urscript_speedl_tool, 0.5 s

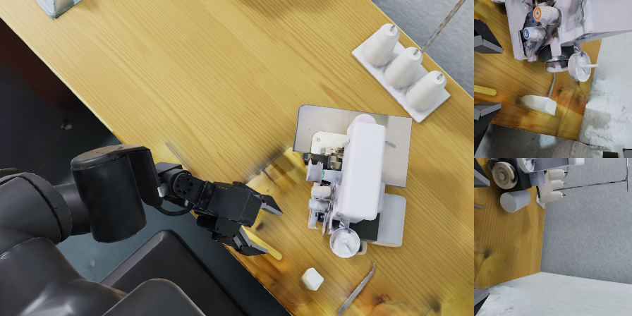R 228 884 -123, 60 28 75, 78 -2 -62, 107. L 50 953 88, 72 63 -28, -36 1 -93, 60. Camera 1053, 0 98 22, 100 0 0

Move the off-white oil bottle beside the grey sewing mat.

speedl(in_tool([0.000, 0.000, 0.000, 0.00, 0.00, 0.00]), a=5) # right
rq_move(0) # right
speedl(in_tool([0.019, 0.032, 0.035, -0.07, -0.01, 0.05]), a=5) # left
rq_move(112) # left
